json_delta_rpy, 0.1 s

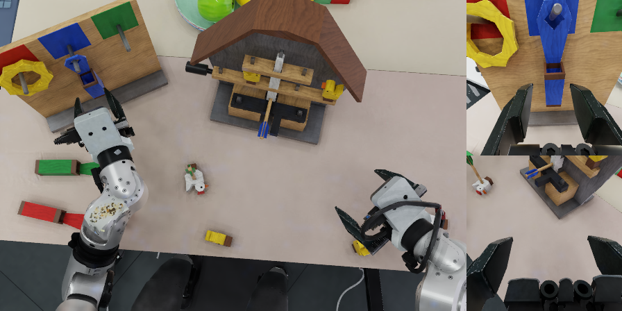R 261 -237 142, 59 54 -60, 72 -69 8, 82. L 382 195 147, 88 46 -13, 46 -89 -4, 41. Camera 141 -49 820, 24 2 -97, 7 -100 0

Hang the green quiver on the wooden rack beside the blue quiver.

{"left": {"position": {"x": -6.5, "y": 5.3, "z": -3.0}, "rotation": {"roll": 2.4, "pitch": 2.2, "yaw": -1.7}, "grip": 0.52}}
